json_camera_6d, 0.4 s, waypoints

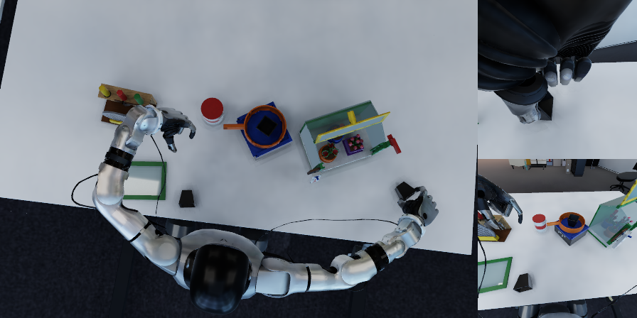R 475 105 1433, -21 -21 95, -84 54 -7, 41, tips -14 -70 135, -14 -125 133, 0 -81 80, 14 -82 76, 29 -85 72. L -149 -44 1326, 12 74 66, 64 -57 52, 53, tips -11 60 137, -13 126 133, -1 80 80, 14 84 74, 31 84 74. Camera 1461, 0 -15 -99
{"right": {"position": [0.475, 0.105, 1.433], "rotation": [0.497, 0.818, 0.288, -0.841, 0.537, -0.072], "gripper": 0.041, "thumb": [-0.014, -0.070, 0.135], "index": [-0.014, -0.125, 0.133], "middle": [0.000, -0.081, 0.080], "ring": [0.014, -0.082, 0.076], "little": [0.029, -0.085, 0.072]}, "left": {"position": [-0.149, -0.044, 1.326], "rotation": [-0.761, -0.364, 0.537, 0.638, -0.569, 0.519], "gripper": 0.053, "thumb": [-0.011, 0.060, 0.137], "index": [-0.013, 0.126, 0.133], "middle": [-0.001, 0.080, 0.080], "ring": [0.014, 0.084, 0.074], "little": [0.031, 0.084, 0.074]}}

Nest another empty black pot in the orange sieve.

{"right": {"position": [0.465, 0.096, 1.394], "rotation": [0.574, 0.775, 0.266, -0.785, 0.612, -0.090], "gripper": 0.000, "thumb": [-0.014, -0.070, 0.135], "index": [-0.014, -0.124, 0.133], "middle": [0.000, -0.081, 0.080], "ring": [0.014, -0.082, 0.076], "little": [0.029, -0.085, 0.072]}, "left": {"position": [-0.164, -0.046, 1.292], "rotation": [-0.748, -0.383, 0.542, 0.645, -0.613, 0.456], "gripper": 0.058, "thumb": [-0.011, 0.060, 0.137], "index": [-0.013, 0.126, 0.133], "middle": [-0.001, 0.080, 0.080], "ring": [0.014, 0.084, 0.074], "little": [0.031, 0.084, 0.074]}}
